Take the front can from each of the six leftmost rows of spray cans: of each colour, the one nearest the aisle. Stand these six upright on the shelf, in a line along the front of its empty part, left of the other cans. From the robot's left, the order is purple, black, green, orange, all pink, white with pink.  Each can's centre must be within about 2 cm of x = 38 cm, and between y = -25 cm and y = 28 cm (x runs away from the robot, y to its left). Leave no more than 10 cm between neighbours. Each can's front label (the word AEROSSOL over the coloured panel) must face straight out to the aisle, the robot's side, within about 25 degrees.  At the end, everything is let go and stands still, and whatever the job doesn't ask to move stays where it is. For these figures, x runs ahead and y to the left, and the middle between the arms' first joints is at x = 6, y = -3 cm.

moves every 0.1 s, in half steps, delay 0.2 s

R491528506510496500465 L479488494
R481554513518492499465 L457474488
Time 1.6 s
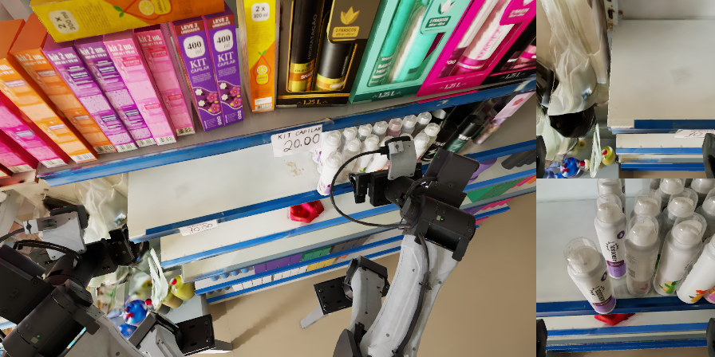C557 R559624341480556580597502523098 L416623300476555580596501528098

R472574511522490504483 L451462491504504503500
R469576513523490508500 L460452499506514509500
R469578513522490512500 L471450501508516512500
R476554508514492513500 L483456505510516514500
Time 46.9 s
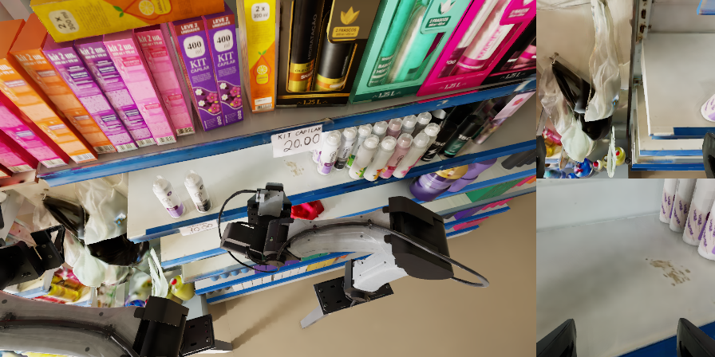C557 R503653344507526596600500493062 L394612294477556580596500528098

R589500528503518496500
R562500519503512496500
R562502517501512494500
R572504519499514494500
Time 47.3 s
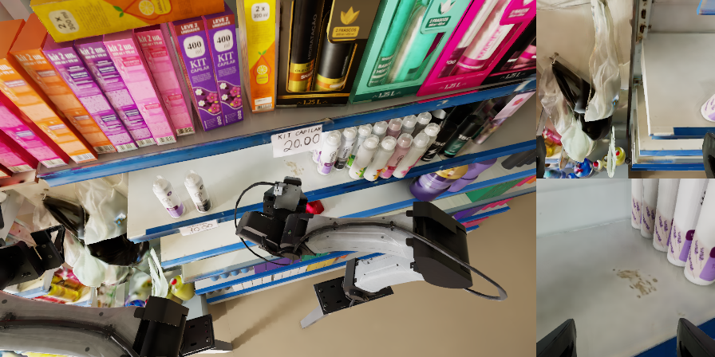C557 R515652348515525596599501485062 L394612294477556580596500528098

R587504524499518494500
R564504515497512493500
R562508515495512491500
R570510518495516493500
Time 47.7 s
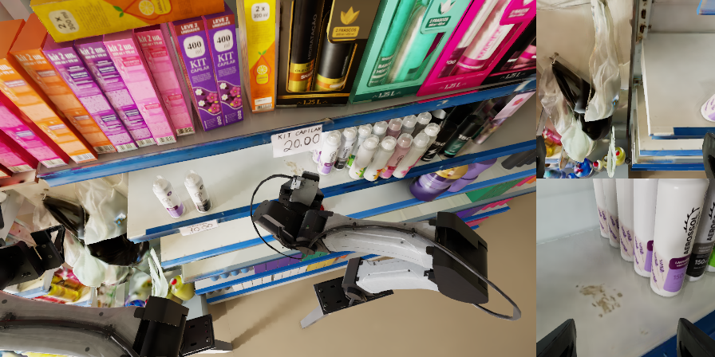C557 R526651352524524594597503475062 L394612294477556580596500528098

R584510521495518495500
R558510514495512493500
R556512514493510493500
R562514519491514492500
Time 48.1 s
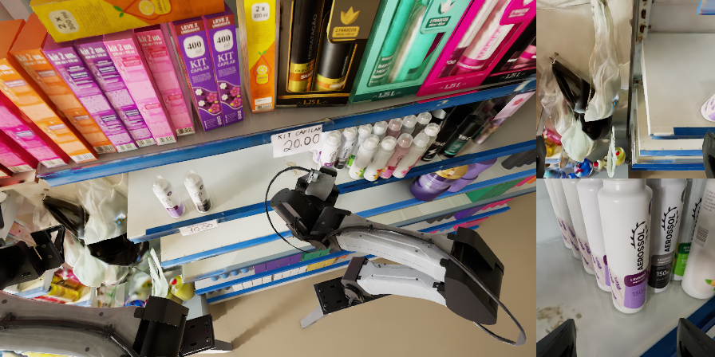C557 R539651355534524591593503464062 L394612294477556580596500528098

R571512521491516492500
R556512516493512495500
R544514514491508494500
R536514514493506495500
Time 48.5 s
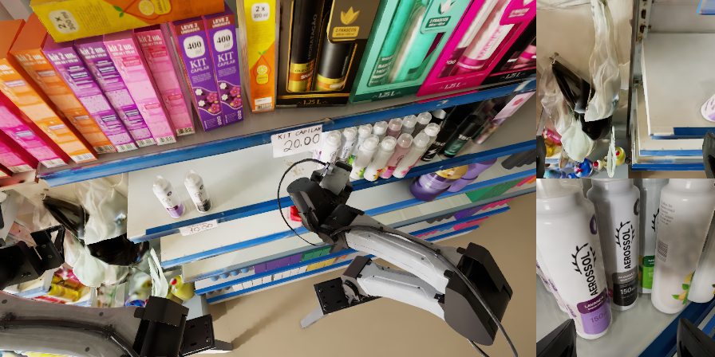C557 R551651359545524586588502453062 L394612294477556580596500528098

R530512513492504497500
R525514510493502495500
R521512510494502497500
R517512509494502497500
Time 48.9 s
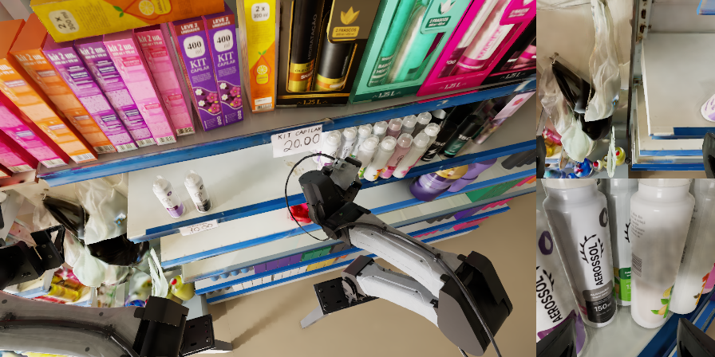C557 R556651361550525583586501448062 L394612294477556580596500528098

R515512507494502497500
R509514506494500497500
R509512506
R511514508494500499500
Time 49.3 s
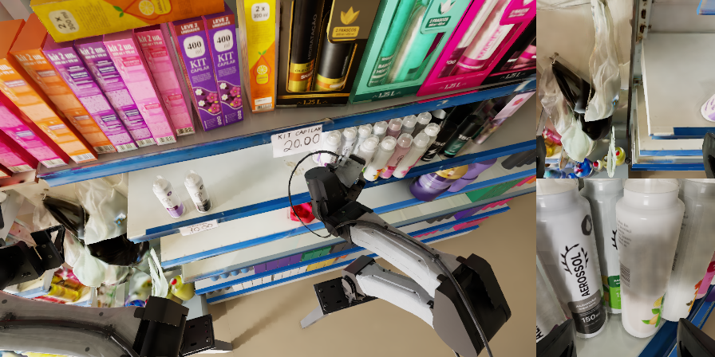C557 R559651362552525581584500446062 L394612294477556580596500528098

R511514506
R505514505
R500510502
R498510502
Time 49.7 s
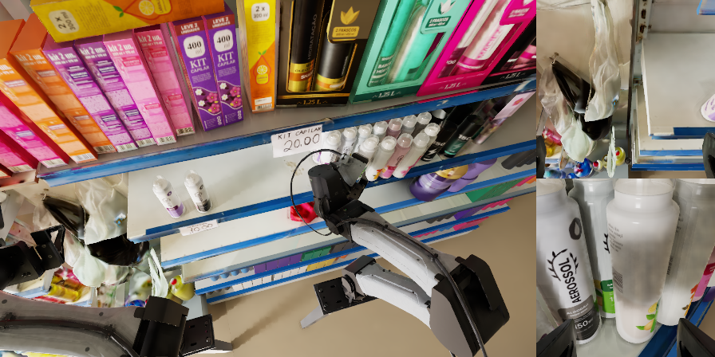C557 R561651363553526581583500445062 L394612294477556580596500528098

R500510502
R500510502
R500510500
R500508500
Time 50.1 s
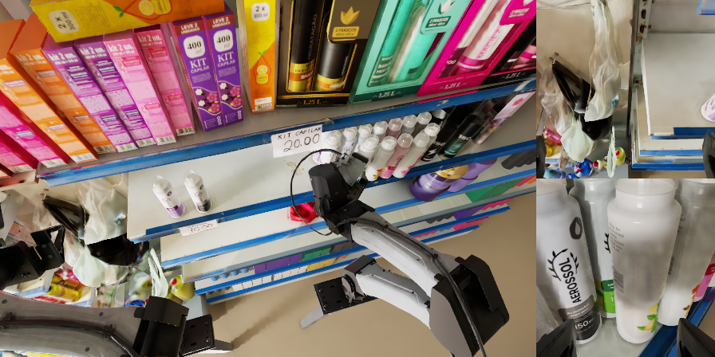C557 R561651363553526581584500445062 L394612294477556580596500528098

R500506500
hold
hold
hold
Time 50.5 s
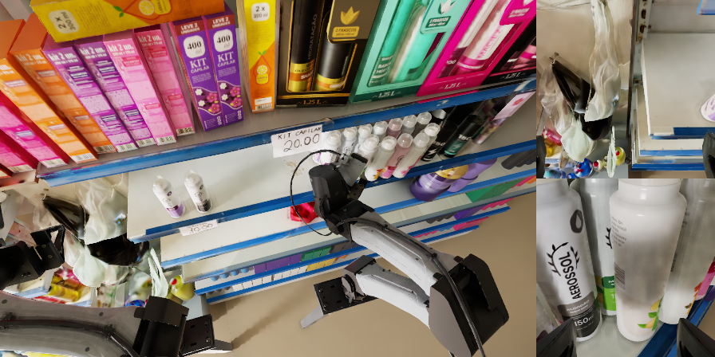C557 R561652363552527581584499446062 L394612294477556580596500528098

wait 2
R512500510502508500492
R525500521502514500492
R522500516500512498500
R519494518500510498500
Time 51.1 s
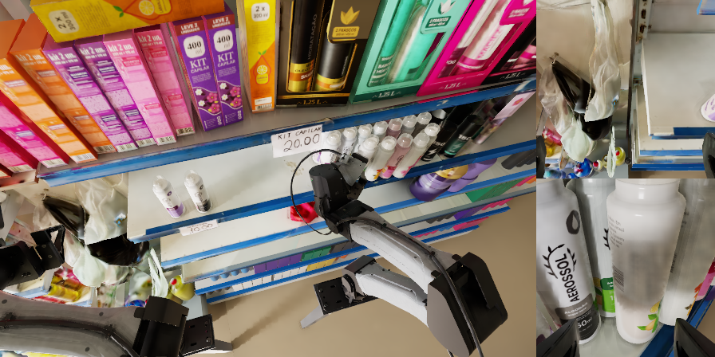C557 R562653364554527580583499444057 L394612294477556580596500528098

R517486521502510500500
R516486523502510500500
R506478521506506503500
R502472523508506503500
